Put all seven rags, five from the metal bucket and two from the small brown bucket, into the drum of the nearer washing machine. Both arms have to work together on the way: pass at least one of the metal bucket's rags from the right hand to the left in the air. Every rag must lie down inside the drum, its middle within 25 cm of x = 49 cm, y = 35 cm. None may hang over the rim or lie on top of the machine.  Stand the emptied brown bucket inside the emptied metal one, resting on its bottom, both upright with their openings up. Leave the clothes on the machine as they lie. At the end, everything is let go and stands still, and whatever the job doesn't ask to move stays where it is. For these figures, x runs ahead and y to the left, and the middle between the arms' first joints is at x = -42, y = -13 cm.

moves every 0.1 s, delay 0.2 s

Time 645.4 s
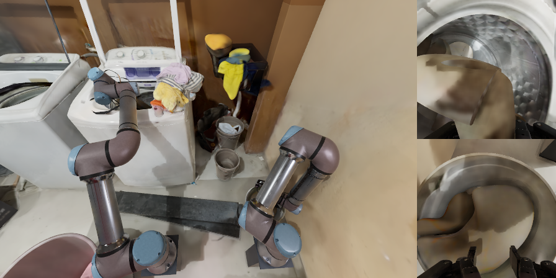C548 R605795374500600500408500461050 L367662487527587542538450578038

R506548501500503500500 L500500500500500500535
R505551501500503500500 L500491497501500499531
R503550500 L500482494503499498515
R502543500 L500460486505497496500
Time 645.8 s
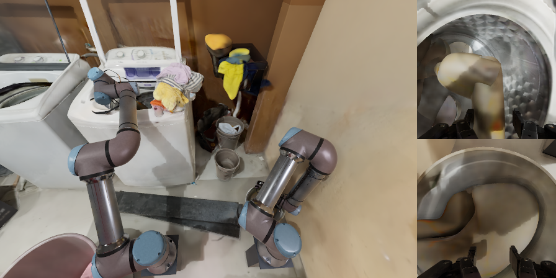C548 R606803375500600500407500462050 L367662487527587542538450578072

R501536500 L500442480507496494500
R500530499 L500425473509494492500
R500526499 L500412469511493491500
R500518499 L500405466512492490500
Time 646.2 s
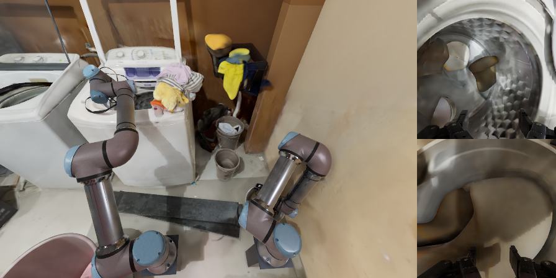C548 R607813375500600500407500463050 L367651484529584547534445576073

R500512500 L501400464513492489500
R500507500 L501402465513492490500
R500504500 L501404465512492490500
R500502500 L500419471510494492500
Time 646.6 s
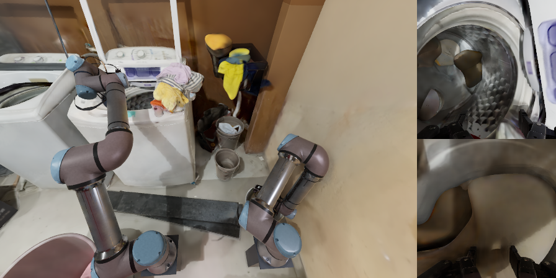C548 R607817375500600500407500463050 L367628476532576557524435572073

L500434476508495493500
L500455484506497495500
L500472490504498497500
L500486494
